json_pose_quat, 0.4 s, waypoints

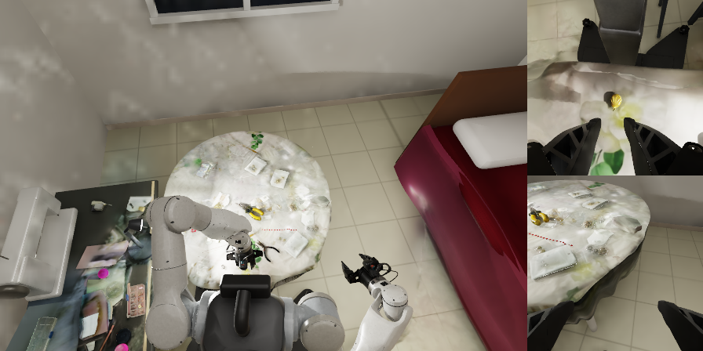R 252 -405 124, 74 32 -59, 39 -92 0, 82. L 239 19 48, -30 -10 -95, -10 99 -8, 23. Camera -83 -41 1305, 53 0 -85, 2 -100 1
{"right": {"position": [0.252, -0.405, 0.124], "rotation": [0.091, -0.874, -0.177, -0.443], "gripper": 0.082}, "left": {"position": [0.239, 0.019, 0.048], "rotation": [0.153, 0.043, -0.986, 0.045], "gripper": 0.023}}

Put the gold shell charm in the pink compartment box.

{"left": {"position": [0.225, 0.012, 0.037], "rotation": [0.157, -0.004, -0.988, 0.002]}}
